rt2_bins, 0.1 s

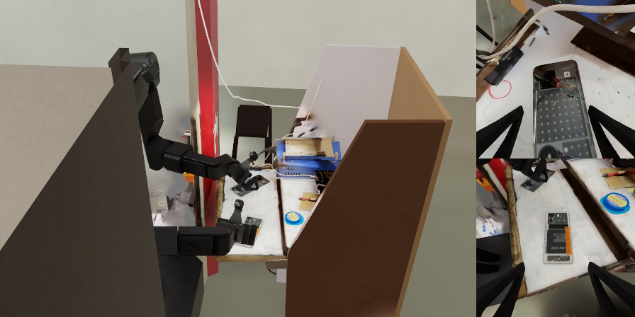R 409 -190 89, 16 75 -64, 98 -21 -1, 90. L 414 191 14, 49 39 -78, 62 -79 -1, 90. Camera 533 -1490 1285, -8 82 -56, 100 10 0

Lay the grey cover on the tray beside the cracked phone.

0 128 128 128 128 128 128 25 128 128 128 128 128 128 21
